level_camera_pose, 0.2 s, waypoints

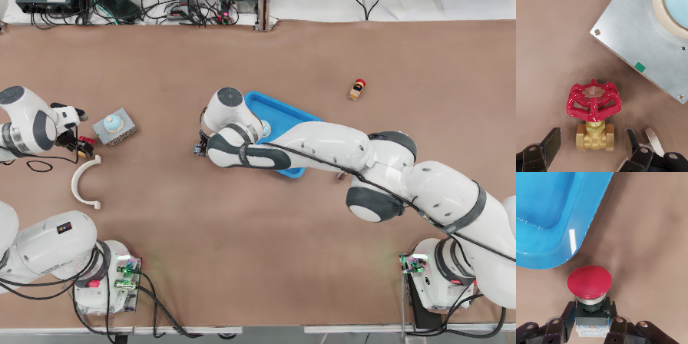R -209 1021 466, -39 92 -2, 1 -1 -100, 36. L -650 1023 456, -1 100 -2, 96 0 -28, 67. Camera 1045, 0 94 35, 100 0 0
R448755366461592498501499400036 L338756364499600498596500472067

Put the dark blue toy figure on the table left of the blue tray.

R446755368458591499502500400000 L337757364500600500596500471067
